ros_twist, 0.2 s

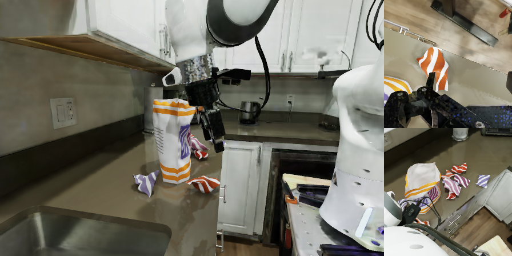R 347 86 165, -21 -17 -96, -53 84 -4, 88. Camera 236 538 309, 35 -91 -21, -93 -36 2

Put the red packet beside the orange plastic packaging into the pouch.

twist: {linear: {x: 0.027, y: -0.041, z: -0.089}, angular: {x: -0.23, y: 0.06, z: 0.40}}
gripper: {position: 0.088}
